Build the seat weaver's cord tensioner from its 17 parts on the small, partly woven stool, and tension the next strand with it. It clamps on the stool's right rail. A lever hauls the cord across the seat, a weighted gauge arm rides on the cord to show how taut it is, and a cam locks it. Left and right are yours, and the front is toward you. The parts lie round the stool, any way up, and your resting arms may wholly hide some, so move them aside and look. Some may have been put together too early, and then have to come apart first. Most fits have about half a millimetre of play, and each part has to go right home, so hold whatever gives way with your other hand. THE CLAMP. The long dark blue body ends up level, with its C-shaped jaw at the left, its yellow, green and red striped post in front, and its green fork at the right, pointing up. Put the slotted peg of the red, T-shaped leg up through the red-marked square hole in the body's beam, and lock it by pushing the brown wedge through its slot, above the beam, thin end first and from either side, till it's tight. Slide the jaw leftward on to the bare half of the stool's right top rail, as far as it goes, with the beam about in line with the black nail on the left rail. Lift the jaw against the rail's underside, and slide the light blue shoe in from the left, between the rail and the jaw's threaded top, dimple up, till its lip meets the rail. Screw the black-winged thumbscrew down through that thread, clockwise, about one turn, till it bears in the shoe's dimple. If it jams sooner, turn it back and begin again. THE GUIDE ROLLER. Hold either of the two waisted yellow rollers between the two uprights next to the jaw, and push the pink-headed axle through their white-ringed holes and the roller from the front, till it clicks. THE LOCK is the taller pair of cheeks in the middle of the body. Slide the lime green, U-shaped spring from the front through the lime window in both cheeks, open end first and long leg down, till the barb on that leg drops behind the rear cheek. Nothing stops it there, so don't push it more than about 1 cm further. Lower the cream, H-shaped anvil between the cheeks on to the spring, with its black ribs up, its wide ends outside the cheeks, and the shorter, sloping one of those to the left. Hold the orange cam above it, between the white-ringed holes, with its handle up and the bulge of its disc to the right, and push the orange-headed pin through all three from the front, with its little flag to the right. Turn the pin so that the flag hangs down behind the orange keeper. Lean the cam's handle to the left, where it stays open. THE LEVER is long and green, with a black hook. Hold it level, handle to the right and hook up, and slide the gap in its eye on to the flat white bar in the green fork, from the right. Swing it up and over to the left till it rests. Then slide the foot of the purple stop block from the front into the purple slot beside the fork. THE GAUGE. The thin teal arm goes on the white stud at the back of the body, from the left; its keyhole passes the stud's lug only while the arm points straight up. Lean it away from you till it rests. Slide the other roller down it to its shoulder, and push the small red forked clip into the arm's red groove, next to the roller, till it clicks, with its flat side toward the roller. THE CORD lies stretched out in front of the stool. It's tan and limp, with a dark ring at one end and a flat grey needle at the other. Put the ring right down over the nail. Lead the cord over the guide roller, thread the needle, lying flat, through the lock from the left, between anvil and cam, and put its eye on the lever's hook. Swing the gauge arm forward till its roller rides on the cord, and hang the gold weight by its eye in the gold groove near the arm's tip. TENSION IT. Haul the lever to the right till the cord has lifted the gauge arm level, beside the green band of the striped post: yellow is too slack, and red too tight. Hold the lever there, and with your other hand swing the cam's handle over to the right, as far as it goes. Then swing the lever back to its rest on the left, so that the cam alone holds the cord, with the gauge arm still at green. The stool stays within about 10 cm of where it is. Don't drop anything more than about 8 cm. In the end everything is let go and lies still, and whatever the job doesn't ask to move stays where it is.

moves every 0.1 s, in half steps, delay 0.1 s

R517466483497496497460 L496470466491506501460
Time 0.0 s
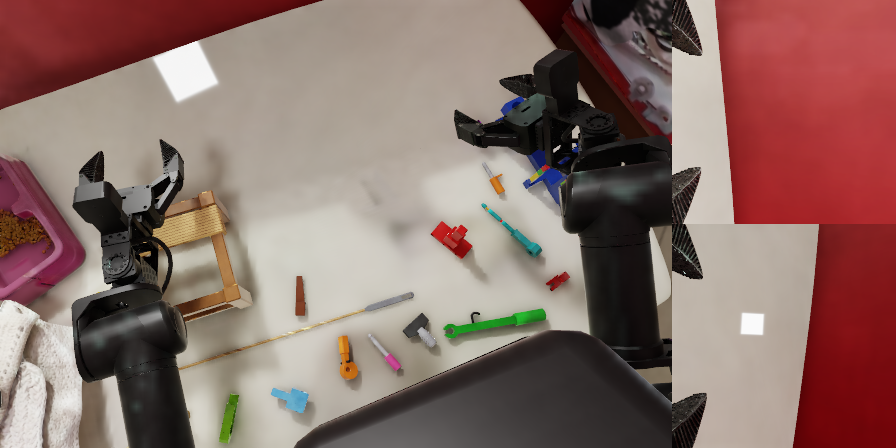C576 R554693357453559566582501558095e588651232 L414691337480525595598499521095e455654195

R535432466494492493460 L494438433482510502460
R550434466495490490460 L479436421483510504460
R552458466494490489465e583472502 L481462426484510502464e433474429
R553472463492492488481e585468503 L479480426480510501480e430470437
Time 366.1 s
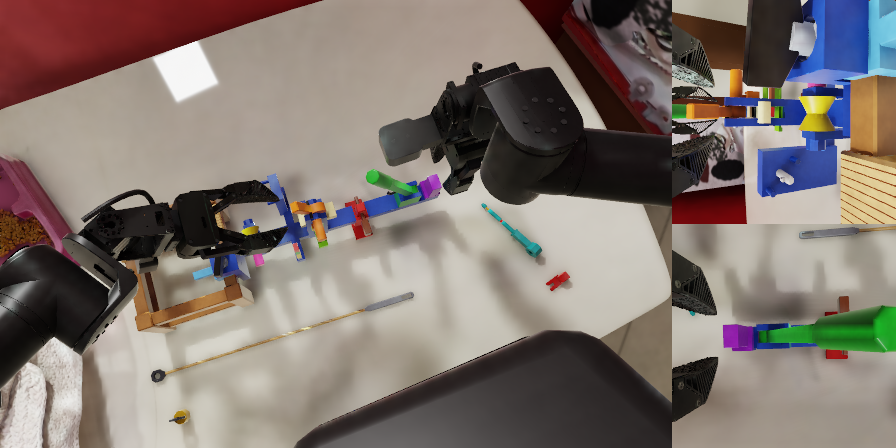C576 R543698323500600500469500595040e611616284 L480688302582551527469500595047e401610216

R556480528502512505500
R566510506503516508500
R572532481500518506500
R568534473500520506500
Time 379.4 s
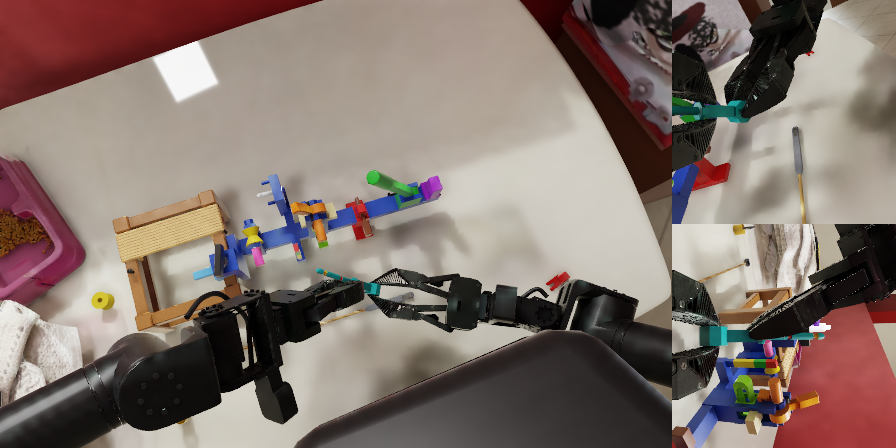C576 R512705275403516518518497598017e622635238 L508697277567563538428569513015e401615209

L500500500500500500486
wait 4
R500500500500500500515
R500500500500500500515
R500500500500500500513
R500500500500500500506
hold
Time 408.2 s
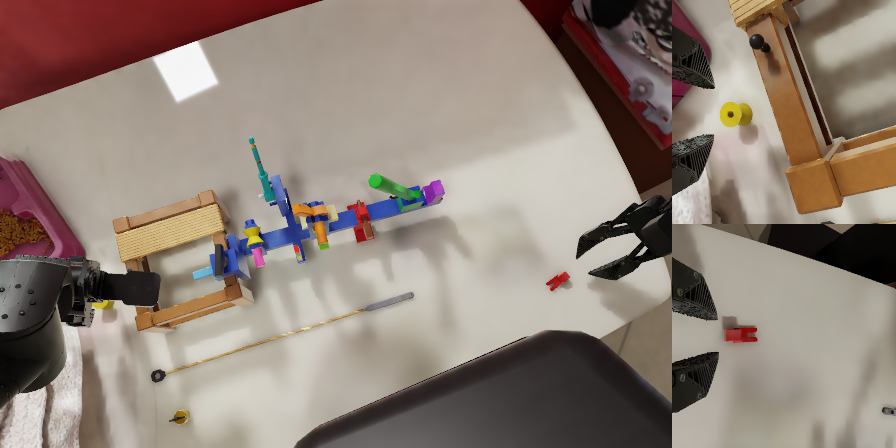C576 R611725288459586471443500582031e637605260 L392719272475597501497501400045e396603206

L494510498
L496504499
L496502499
hold
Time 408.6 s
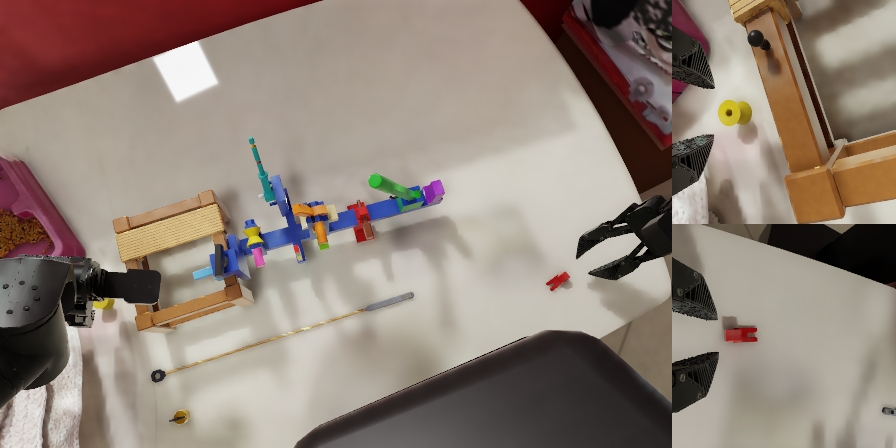C576 R611725288459586471443500582031e637605260 L391720272474597500499500400045e396605207

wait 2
L496522499
L493542497498502499500
L491544495
L490536494
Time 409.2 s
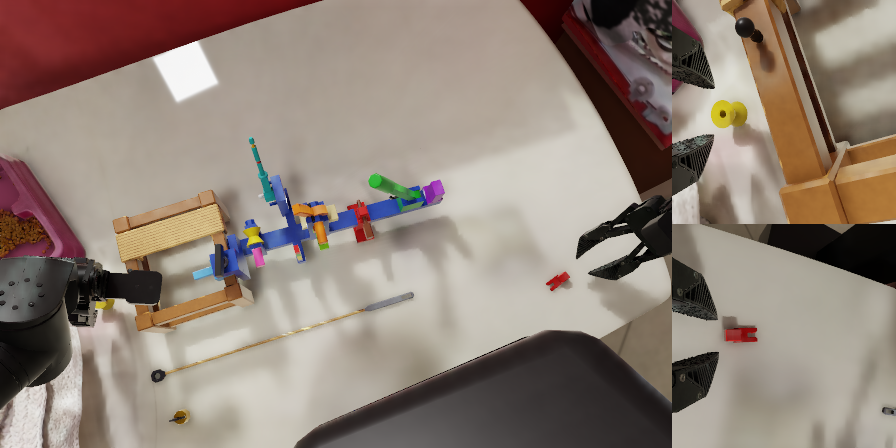C576 R611725288459586471443500582031e637605260 L391725273474597500498500400045e397606208

L491530496
L493530495
L495518496
L500508496
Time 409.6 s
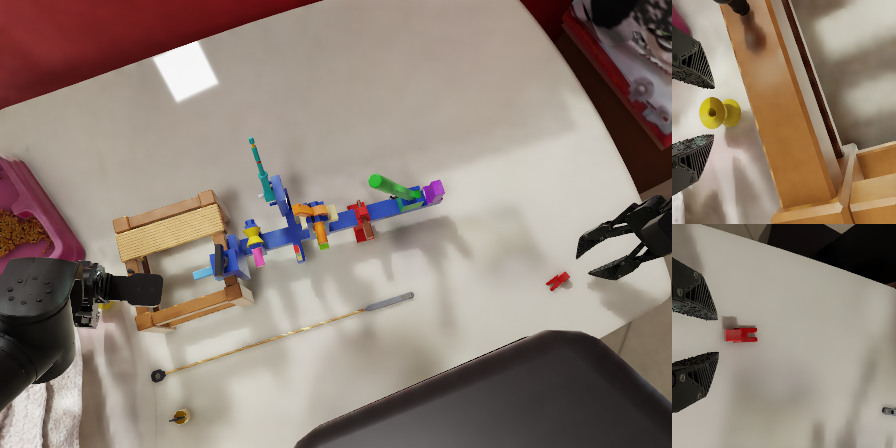C576 R611725288459586471443500582031e637605260 L389731272474597500498499400045e399609210

L501502498500502500460
L501502498500502500460
L498500499500500500464
L498500499500500500471
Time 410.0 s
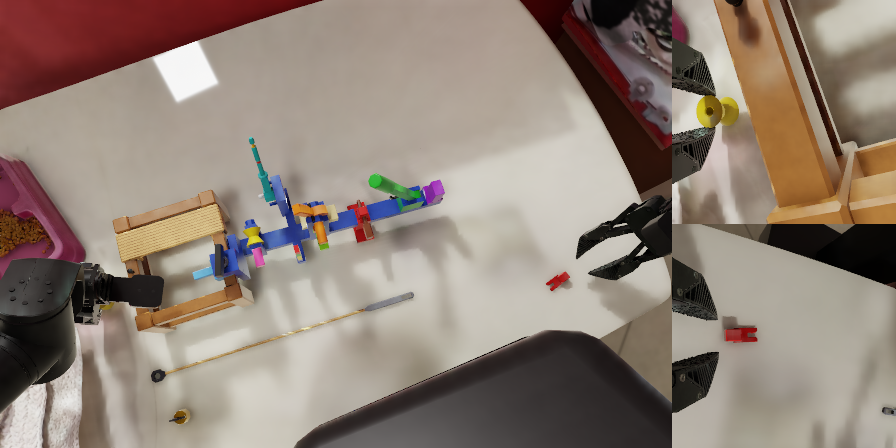C576 R611725288459586471443500582031e637605260 L389731272474597500498499400030e399609210

L498500499500500500471
L498500499500500500471
L498480499
L498460499
L496448505
L497446507
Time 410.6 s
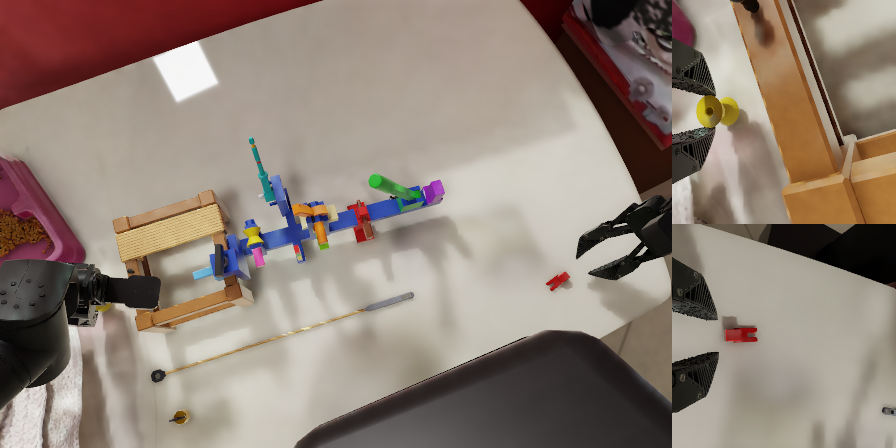C576 R611725288459586471443500582031e637605260 L389727271475597499497498400030e397607208

L497464507
L497484507
L499496504
L499496504
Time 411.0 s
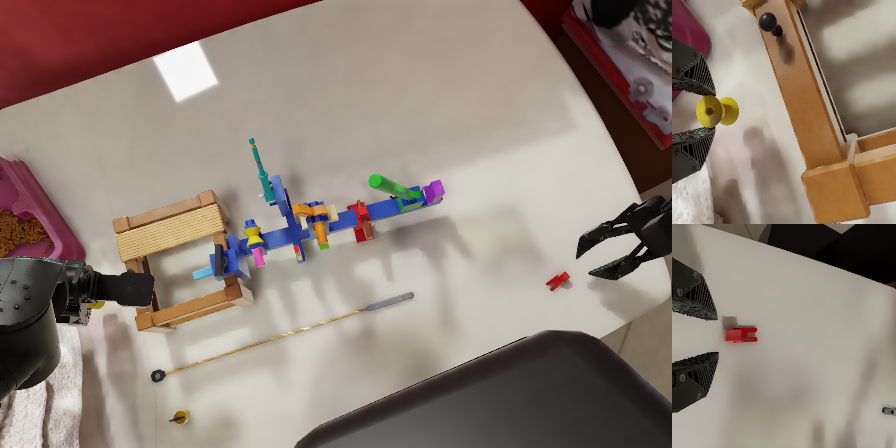C576 R611725288459586471443500582031e637605260 L389722272475597500497499400030e396604207

L499496504
L499496504
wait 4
L505472487502486501490
L513444473500474500490
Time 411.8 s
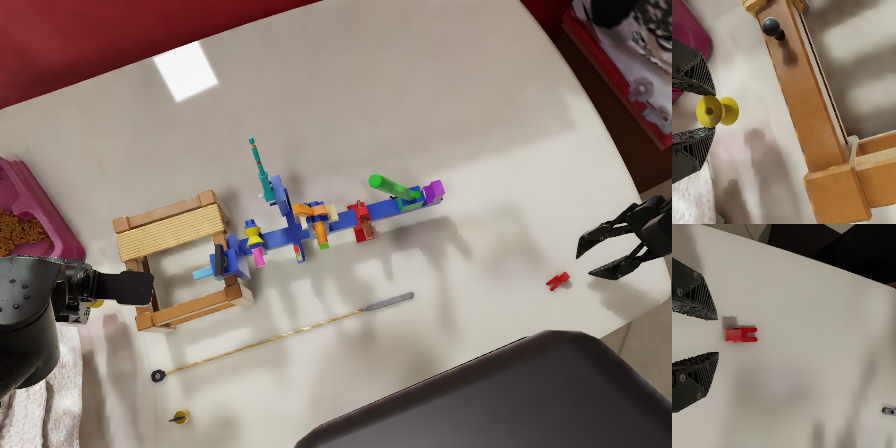C576 R611725288459586471443500582031e637605260 L389720271474597499500499400030e396604206

L519454462500468500490
L519476456502466501490
L522494442499464497490
L523500436499464497490
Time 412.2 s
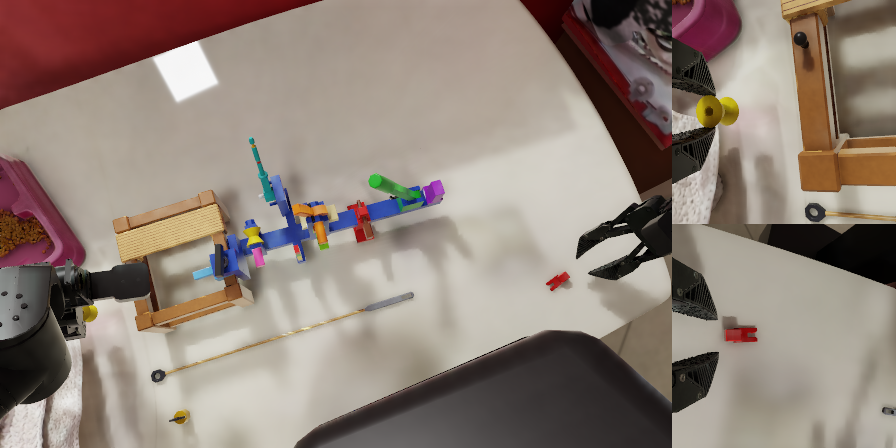C576 R611725288459586471443500582031e637605260 L391712263474596493524500403030e394601202

L526500439500464500490
L530504439498464499490
L538506442499466497490
L541506443499466497490
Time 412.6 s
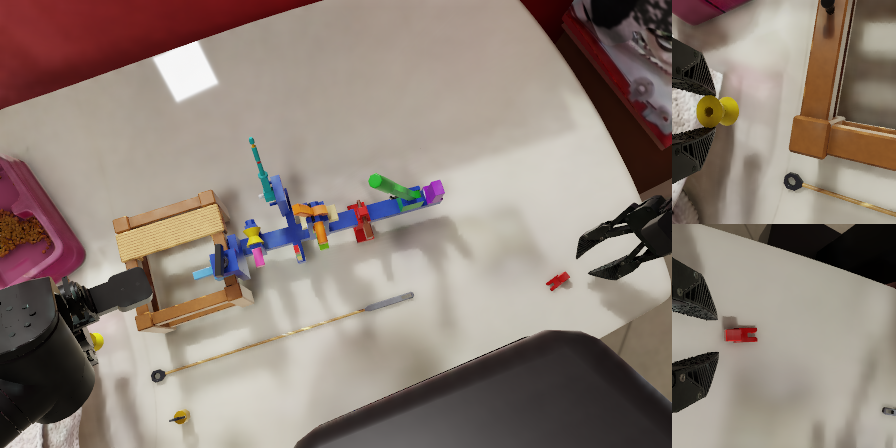C576 R611725288459586471443500582031e637605260 L396712251477596487549500413030e395603199

L551508445499464497490
L560510450500464500490
L543508472501480498490
L550510476499484497490
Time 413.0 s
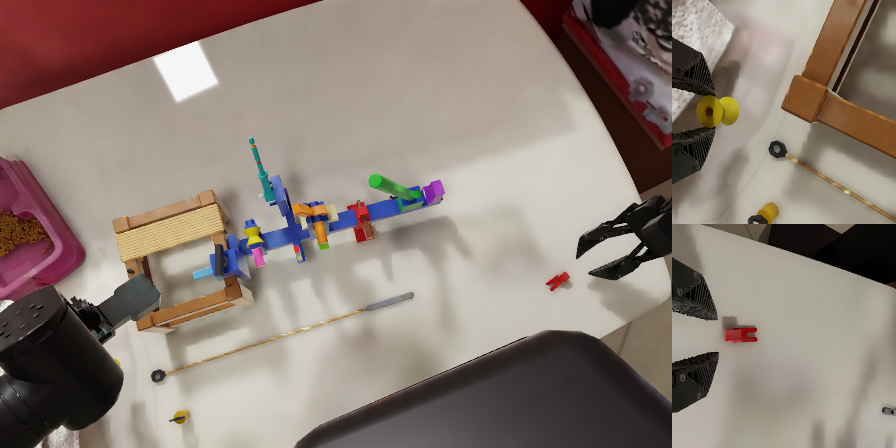C576 R611725288459586471443500582031e637605260 L406713241482597482570499428030e396608198

L556508470498476499490
L555504479500478500490
L559498486501474503490e502490550
L579498485501468503490e510514540
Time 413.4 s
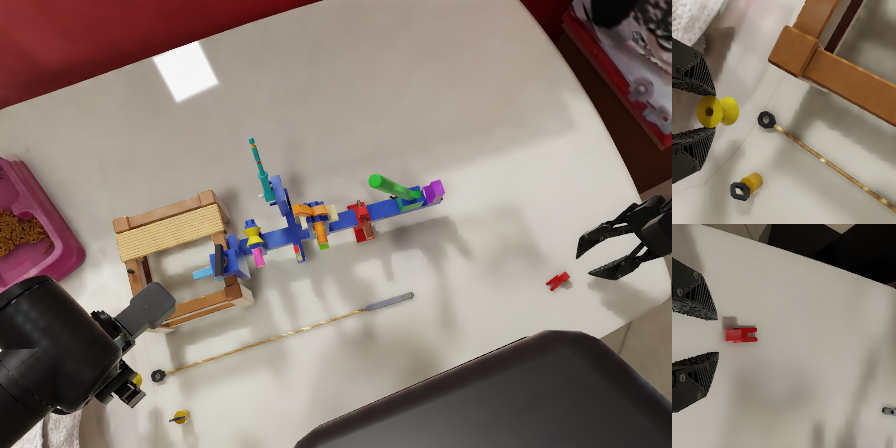C576 R611725288459586471443500582031e637605260 L414715235485597479577498437030e397609201

L592498484500466500490e516524532
L601500490500466500490e516526530
L602504492500468500490e516524530
L596508490497472501490e514520529
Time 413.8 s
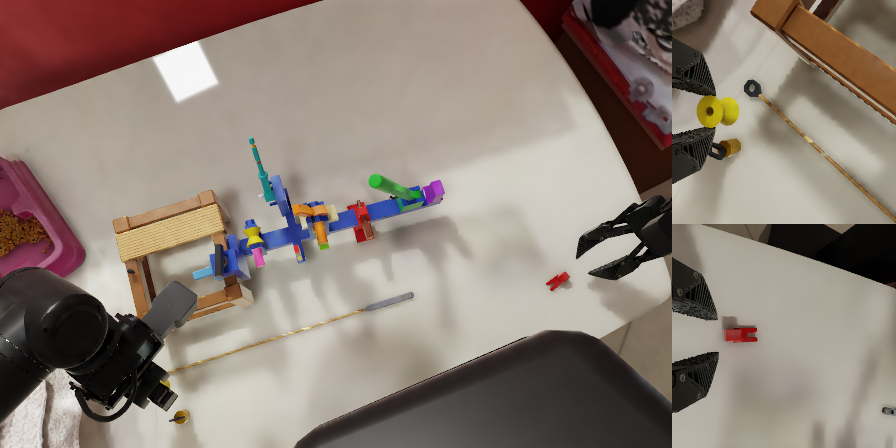C576 R611725288459586471443500582031e637605260 L430716233489597478588498452030e399611206

L582512493497480501490
L572514498497486501490
L572512498498488499490
L574516498498490499490
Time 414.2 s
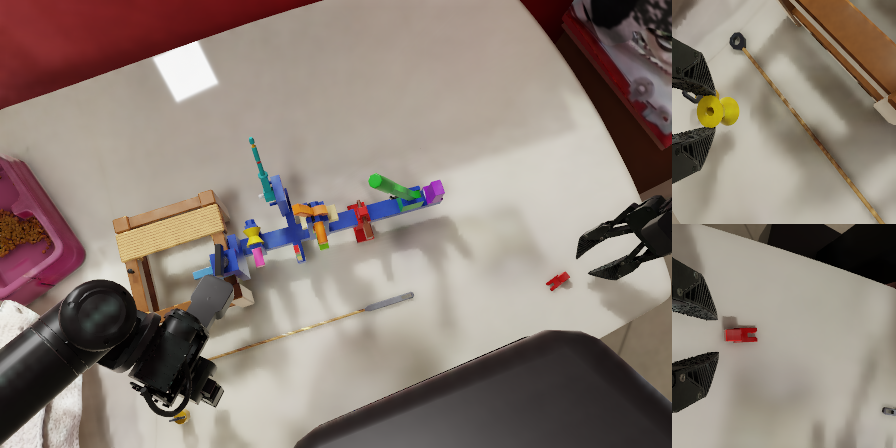C576 R611725288459586471443500582031e637605260 L443717234491597476593499463030e402615211

L575518499498490499490
L577518502498490499490e522520532
L566524502498492499490e523518535
L549526506
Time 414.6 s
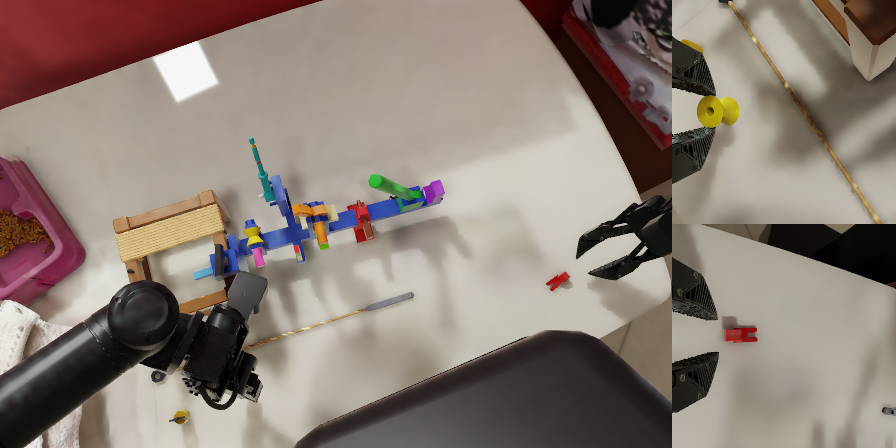C576 R611725288459586471443500582031e637605260 L460721235494596475596498471030e407620216

L539526504500496500490
L534522500
L529518498
L518512498
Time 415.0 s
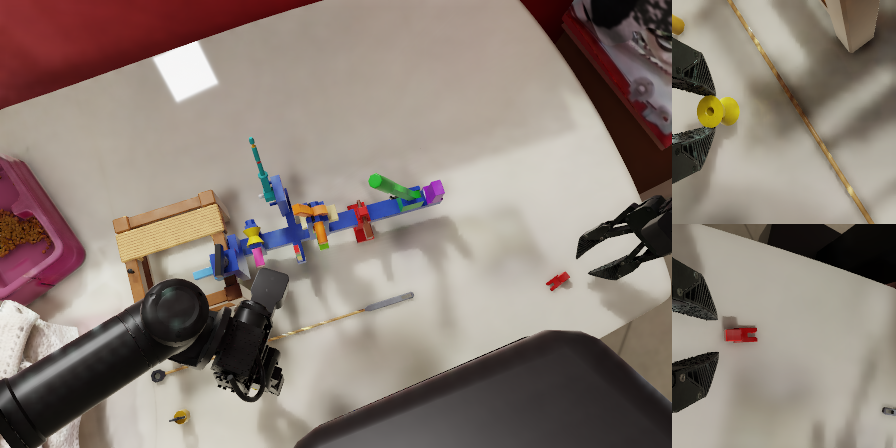C576 R611725288459586471443500582031e637605260 L465725236494597475596498472030e410623220

L506514496e504498512
L501518496e503498510
L498516499
L501516498
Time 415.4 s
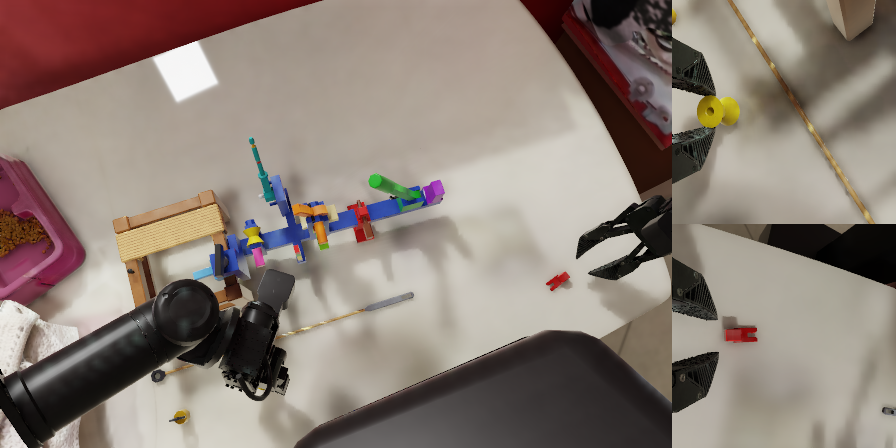C576 R611725288459586471443500582031e637605260 L467728236494597475596498472030e412624222

L502516494
L505516493
L504512495
L502508494
